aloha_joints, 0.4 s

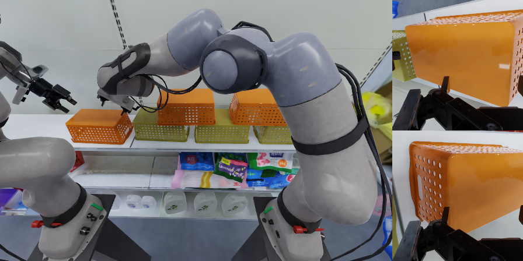R joints 53 42 7 -83 28 155 36, 416 362 174, 4 59 -81, 1 81 59, 88. L joints 10 13 29 -120 -34 102 61, 429 568 175, -2 -60 -80, 8 80 -60, 88. Camera -210 -63 643, 72 2 -69, 2 -100 -1
[0.182, 0.224, 0.510, -2.093, -0.589, 1.775, 1.058, 1.00, 0.930, 0.734, 0.118, -1.450, 0.492, 2.707, 0.630, 1.00]

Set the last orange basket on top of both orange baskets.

[0.180, 0.274, 0.501, -2.145, -0.634, 1.852, 1.119, 1.00, 0.917, 0.805, 0.151, -1.445, 0.503, 2.773, 0.595, 1.00]
